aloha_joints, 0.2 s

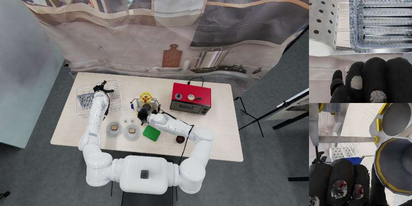R joints -32 -61 -1 -92 -110 -13 3, 476 66 124, 54 -12 -83, -25 -97 -2, 70, tips -37 -100 198, -25 -204 197, -4 -127 90, 6 -125 86, 10 -126 69. L joints 54 -57 -68 -59 52 19 -14, 653 419 148, 35 -36 -87, 71 71 0, 88, tips -74 100 184, -66 216 184, -11 134 94, -1 132 79, 10 126 67. Camera -47 -36 1305, 46 2 -89, 7 -100 1
[0.950, -0.998, -1.183, -1.021, 0.900, 0.338, -0.236, 0.96, -0.074, 0.100, 0.184, -0.066, 0.216, 0.184, -0.011, 0.134, 0.094, -0.001, 0.132, 0.079, 0.010, 0.126, 0.067, -0.562, -1.063, -0.020, -1.613, -1.919, -0.226, 0.046, 0.79, -0.037, -0.100, 0.198, -0.025, -0.204, 0.197, -0.004, -0.127, 0.090, 0.006, -0.125, 0.086, 0.010, -0.126, 0.069]

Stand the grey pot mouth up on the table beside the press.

[0.950, -0.998, -1.183, -1.021, 0.900, 0.338, -0.236, 0.98, -0.073, 0.099, 0.184, -0.065, 0.216, 0.185, -0.011, 0.134, 0.094, -0.001, 0.132, 0.079, 0.010, 0.126, 0.067, -0.556, -1.080, -0.050, -1.580, -1.960, -0.218, 0.028, 0.32, -0.037, -0.100, 0.198, -0.026, -0.204, 0.198, -0.004, -0.127, 0.090, 0.006, -0.125, 0.086, 0.010, -0.126, 0.069]
